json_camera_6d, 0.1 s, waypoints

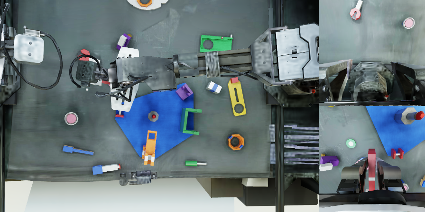R -83 -58 747, -10 3 99, -16 99 -5, 14. L -323 -99 594, 1 2 100, 0 100 -2, 63. Camera 852, 6 -3 -100
{"right": {"position": [-0.083, -0.058, 0.747], "rotation": [0.983, 0.160, 0.093, -0.156, 0.986, -0.050], "gripper": 0.014}, "left": {"position": [-0.323, -0.099, 0.594], "rotation": [1.000, -0.004, -0.012, 0.003, 1.000, -0.025], "gripper": 0.063}}

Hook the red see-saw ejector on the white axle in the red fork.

{"right": {"position": [-0.090, -0.008, 0.763], "rotation": [0.988, 0.139, 0.063, -0.136, 0.990, -0.047], "gripper": 0.000}, "left": {"position": [-0.324, -0.100, 0.595], "rotation": [1.000, 0.001, -0.014, -0.002, 1.000, -0.024], "gripper": 0.063}}
